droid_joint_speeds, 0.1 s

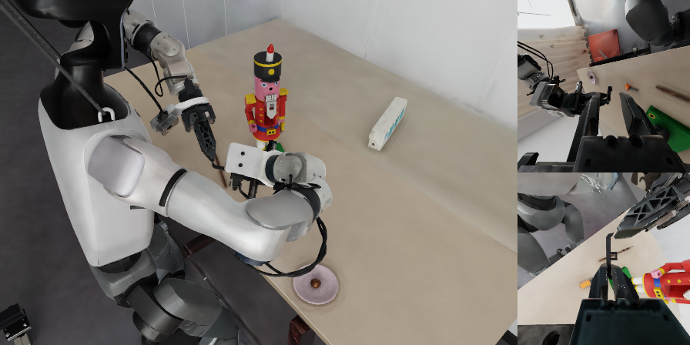R joints -56 -69 65 9 28 -56 55, 210 -64 105, -21 81 -55, 58 56 60, 6. L joints -95 71 -96 -29 23 -32 -10, 179 -13 125, -10 -77 -63, 22 60 -77, 28. Camera -66 -547 624, 40 61 -69, 83 -56 0

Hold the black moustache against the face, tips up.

[0.00, 0.00, 0.00, 0.00, 0.00, 0.00, 0.00, 1.00, 0.04, -0.13, -0.02, -0.02, 0.02, 0.16, -0.02, 0.66]
